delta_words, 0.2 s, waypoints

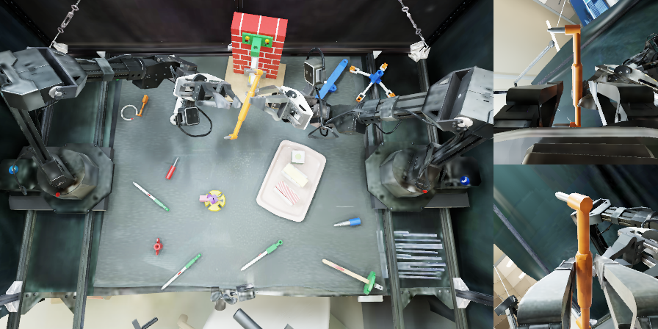R 18 569 281, -87 -50 2, -33 61 72, 14. L -26 598 278, 71 -29 -64, 62 70 36, 29. Camera 877, 1 97 23, 100 -1 0

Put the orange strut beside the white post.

R close 14 L left 23 down 5 away 9 tipaway 1 open 1
